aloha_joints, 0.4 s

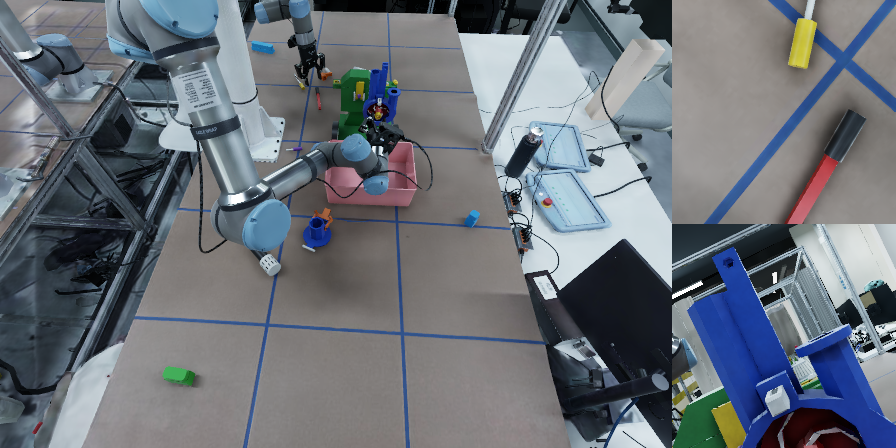R joints 43 -67 91 -152 244 237, 512 -120 221, 3 100 1, 90 -2 -44, 46. L joints -13 -91 -130 -98 -92 150, 242 272 111, 13 -4 -99, 78 63 7, 65. Camera 420 -1132 1012, -3 57 -82, 100 5 0
[-0.230, -1.581, -2.266, -1.716, -1.600, 2.622, 0.74, 0.746, -1.168, 1.584, -2.647, 4.252, 4.144, 0.52]

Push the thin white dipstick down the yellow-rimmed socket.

[-0.171, -1.371, -2.237, -1.930, -1.668, 2.854, 0.74, 0.746, -1.168, 1.584, -2.647, 4.252, 4.144, 0.51]
